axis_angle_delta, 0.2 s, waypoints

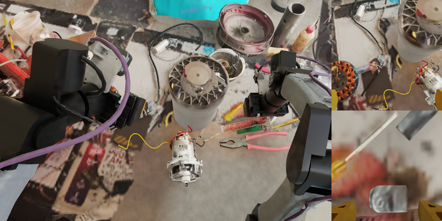R 348 -305 30, 16 1 -99, -1 -100 -1, 51. L 276 82 318, 60 -39 -70, -55 -84 0, 84. Camera -5 -9 784, 44 -1 -90, -5 -100 -2

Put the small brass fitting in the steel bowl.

right position: 0.3 -0.1 -1.9; rotation: -0.45 0.86 -0.26 1.5; gripper: 5.2
left position: 0.0 0.0 0.0; gripper: 8.4
